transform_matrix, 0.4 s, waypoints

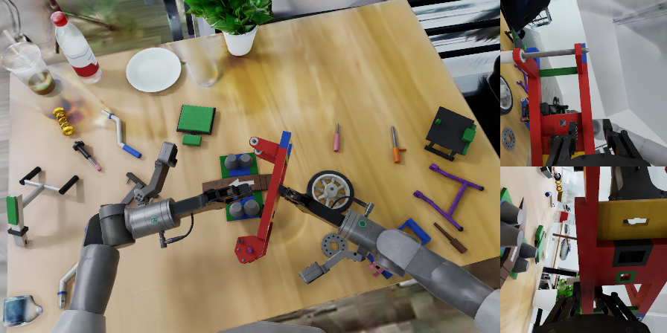R 426 -8 132, 42 91 0, -23 11 97, 16. L 391 61 201, 32 -93 19, -24 12 96, 34. Camera 123 25 878, 43 4 -90, 10 -100 0
right matrix: -0.878 -0.230 0.420 0.426 0.406 0.106 0.908 -0.008 -0.253 0.968 0.000 0.132; gripper: 0.016
left matrix: 0.919 -0.236 0.315 0.391 0.349 0.118 -0.930 0.061 0.182 0.965 0.190 0.201; gripper: 0.034

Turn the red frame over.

right matrix: -0.878 -0.229 0.420 0.426 0.408 0.102 0.907 -0.008 -0.251 0.968 0.004 0.133; gripper: 0.000
left matrix: 0.918 -0.234 0.320 0.409 0.352 0.109 -0.930 0.015 0.183 0.966 0.182 0.208
